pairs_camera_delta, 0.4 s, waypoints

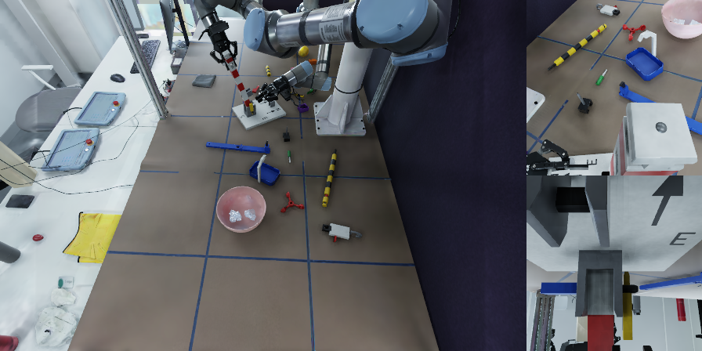R -24 -406 1387, -84 54 -2, 47 72 -51, 23. L -149 -511 1219, 40 84 35, -87 47 -14, 34. Camera 1016, -2 -58 -82

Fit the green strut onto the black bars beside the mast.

R: position x=+21 y=+12 z=-7 rotation rx=+9.6 ry=-0.7 rz=-5.8 | L: grip=+1
